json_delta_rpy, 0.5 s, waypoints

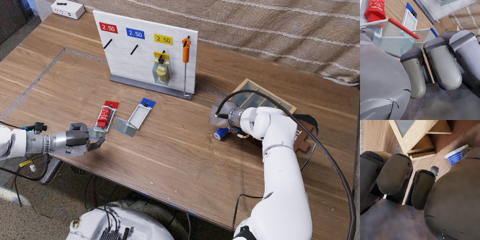R 640 -303 59, 39 -17 -91, -41 -91 0, 46, tips -17 -139 238, -14 -190 237, 4 -138 136, 28 -137 128, 37 -151 114. L 444 118 79, 90 13 -41, 14 -99 -1, 47, tips -59 140 223, -57 197 224, -24 140 125, -1 144 121, 16 150 113. Camera 84 -330 901, 52 18 -84, 33 -94 0

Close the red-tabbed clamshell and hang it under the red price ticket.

{"right": {"position": {"x": 0.0, "y": 0.2, "z": 0.0}, "rotation": {"roll": 0.1, "pitch": 0.0, "yaw": 0.0}, "grip": 0.51, "thumb": {"thumb_x": 0.0, "thumb_y": -0.2, "thumb_z": 0.0}, "index": {"index_x": 0.1, "index_y": 0.3, "index_z": -0.1}, "middle": {"middle_x": 0.0, "middle_y": 0.0, "middle_z": 0.1}}, "left": {"position": {"x": 12.1, "y": 2.2, "z": 6.0}, "rotation": {"roll": -1.5, "pitch": 7.4, "yaw": -0.1}, "grip": 0.39, "thumb": {"thumb_x": -0.1, "thumb_y": -0.2, "thumb_z": 0.0}, "index": {"index_x": 0.1, "index_y": -0.3, "index_z": 0.0}, "little": {"little_x": 0.0, "little_y": 0.1, "little_z": -0.1}}}
